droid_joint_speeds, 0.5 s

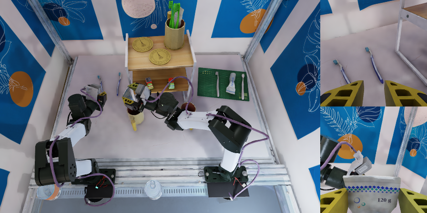R joints 52 103 56 57 -15 -8, 290 130 284, 38 91 16, 90 -41 17, 51. L joints 8 73 26 30 24 12, 375 289 167, 91 -29 -30, -32 -94 -8, 20. Camera -164 -7 960, 50 0 -87, -2 -100 -1

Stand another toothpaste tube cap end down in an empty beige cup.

[0.00, 0.37, -0.03, 0.35, 0.01, -0.01, 0.57, 0.00, 0.00, 0.00, 0.00, 0.00, 0.00, 0.77]
